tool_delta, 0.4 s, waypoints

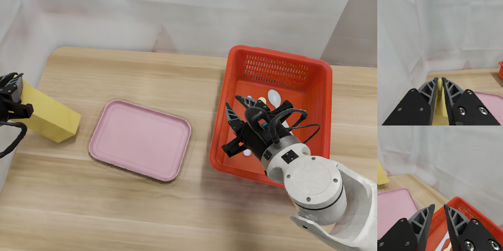R 92 601 312, -41 41 82, 81 -26 53, 22. L -335 558 347, 15 45 88, 99 1 -17, 8. Camera 802, 0 91 41, 100 0 0

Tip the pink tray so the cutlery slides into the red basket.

R502510498497500501499 L500500500500500500492
